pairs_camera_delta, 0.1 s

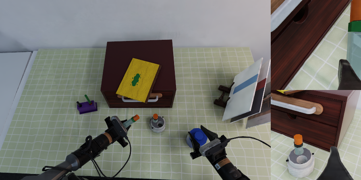R 237 163 721, -37 -62 69, 90 -43 10, 49. L -41 158 851, 58 -31 76, 58 80 -12, 24. Camera 945, -8 -48 -88

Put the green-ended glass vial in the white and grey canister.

R: position x=-41 y=-4 z=-4 rotation rx=+3.4 ry=-9.1 rz=-5.1 grip=+1 | L: position x=+30 y=-5 z=-35 rotation rx=+4.9 ry=+12.1 rz=+1.0 grip=-24
